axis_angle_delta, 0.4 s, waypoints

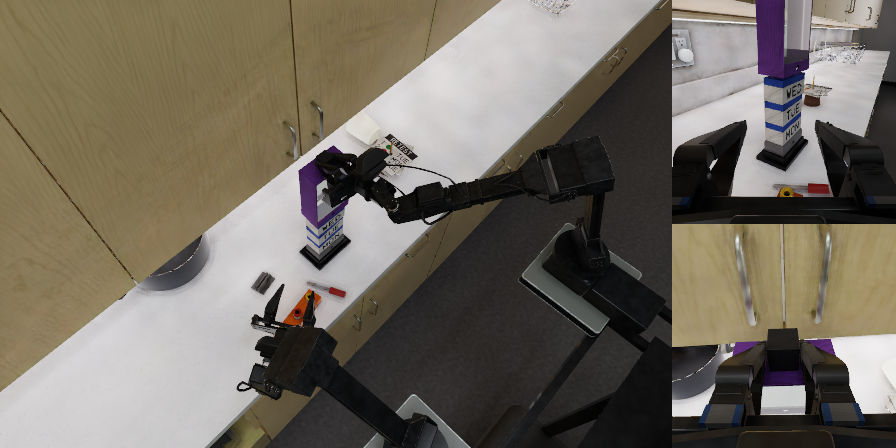R 516 12 394, 98 -5 -17, -5 -100 0, 27. L 404 213 196, 51 -86 11, -86 -51 0, 64. Camera 29 487 1264, 35 -37 -86, -71 -70 1

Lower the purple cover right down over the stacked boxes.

right position: -0.1 0.3 -12.1; rotation: -0.02 -0.07 1.00 2.3; gripper: 1.6
left position: 0.0 0.0 0.0; rotation: 0.48 0.86 0.18 0.1; gripper: 6.5
